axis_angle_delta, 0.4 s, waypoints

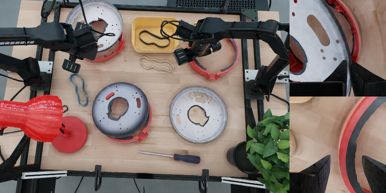R 119 -189 57, 1 0 -100, 41 -91 0, 40. L 112 268 105, 28 -9 -95, -90 32 -30, 3. Camera -273 17 1012, 22 0 -98, 3 -100 1

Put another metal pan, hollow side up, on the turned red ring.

right position: 0.0 -0.1 -2.4; rotation: 0.32 0.17 0.93 0.7; gripper: 3.5
left position: -1.0 -0.1 -3.8; rotation: 0.90 -0.43 0.01 2.3; gripper: 0.0
